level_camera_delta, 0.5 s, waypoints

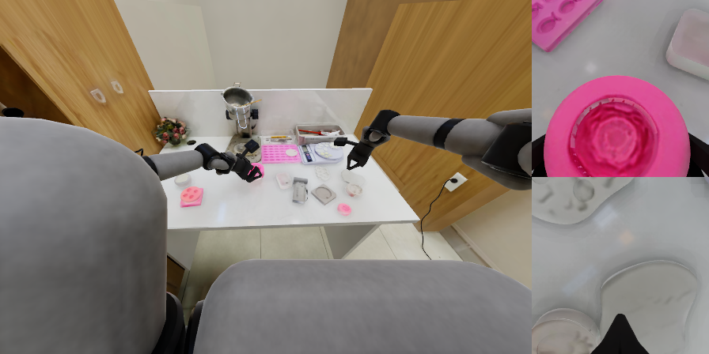R 363 465 510, -12 99 7, 61 1 79, 0. L -48 472 497, 55 70 45, 64 -1 -77, 75. Base. Camera 534, 0 72 70, 100 0 0

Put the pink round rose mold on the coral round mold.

R507501503500503499537 L456491484500487502459 B500500500
